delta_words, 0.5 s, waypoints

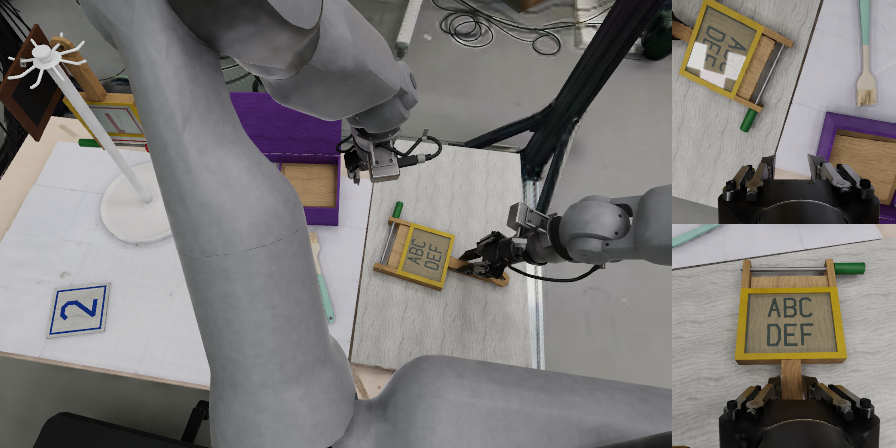R 258 856 354, -47 87 16, 32 0 95, 22. L 62 726 478, 1 98 18, -99 4 -14, 36. Camera 872, 0 88 47, 100 0 0

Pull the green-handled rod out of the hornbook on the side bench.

R left 2 away 1 tipaway 0 close 22 L right 82 down 79 away 6 tipaway 2 cw 26 tipleft 2 open 1
